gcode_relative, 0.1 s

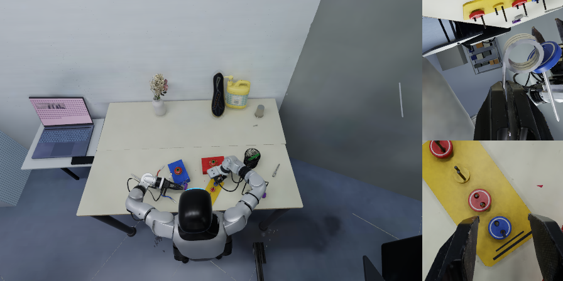R 274 -76 65, -22 47 -86, 91 42 0, 36. L 226 102 99, -21 -93 -31, 90 -30 30, 2. Camera -195 -49 1213, 54 -1 -84, -5 -100 -1

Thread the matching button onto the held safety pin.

T1 G91 G1 X-0.6 Y-1.5 Z-1.8 A-0.3 B-0.1 C0.1 S35.7
T2 G91 G1 X0.0 Y0.0 Z0.0 A0.0 B0.0 C0.0 S0.0
